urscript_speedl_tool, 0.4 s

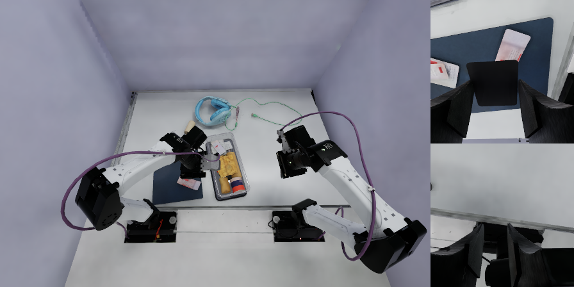R 280 694 269, -6 96 29, 98 0 22, 29. L -101 742 299, 27 96 1, -3 2 -100, 54. Camera 846, 0 86 51, 100 0 0

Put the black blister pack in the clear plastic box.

speedl(in_tool([0.000, 0.000, 0.000, 0.00, 0.00, 0.00]), a=5) # right
rq_move(181) # right
speedl(in_tool([0.041, -0.050, -0.005, 0.17, -0.01, -0.66]), a=5) # left
rq_move(146) # left
